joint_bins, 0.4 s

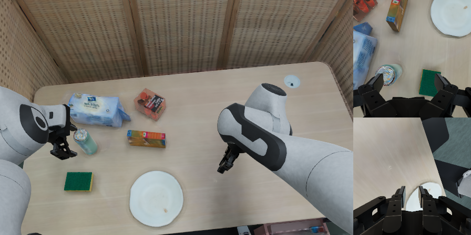R joints 4 -12 2 -149 26 116 65, 334 -133 181, -32 35 -88, -79 42 45, 23. L joints 0 -7 19 -136 -16 125 70, 458 355 226, 3 -27 -96, -100 -6 -1, 85. Camera 76 34 1079, 45 -3 -89, -11 -99 -2

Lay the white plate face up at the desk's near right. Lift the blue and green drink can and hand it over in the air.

134 183 130 137 194 139 134 72 138 189 136 173 78 114 171 255
